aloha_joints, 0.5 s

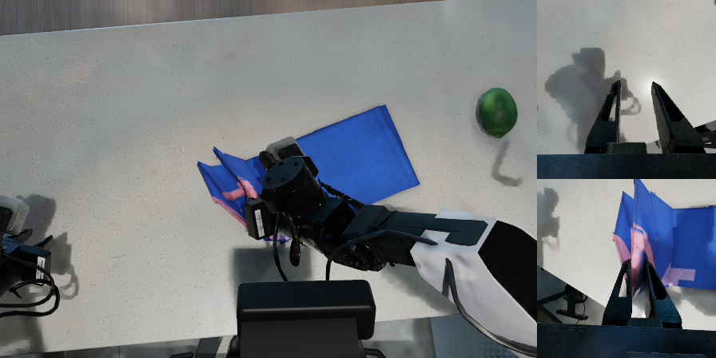R joints 53 115 -71 -4 -10 27, 319 42 175, 37 49 -79, 35 -86 -37, 12. L joints 22 77 -22 -11 -24 29, 272 365 168, 54 -15 -83, -27 -96 0, 29. Camera 141 30 1014, 25 0 -97, -1 -100 0
[0.385, 1.343, -0.389, -0.193, -0.424, 0.500, 0.29, 0.925, 2.005, -1.232, -0.073, -0.177, 0.476, 0.12]

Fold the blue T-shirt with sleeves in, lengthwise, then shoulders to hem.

[0.384, 1.340, -0.390, -0.199, -0.427, 0.501, 0.30, 0.740, 1.793, -1.148, -0.004, 0.003, 0.430, 0.00]
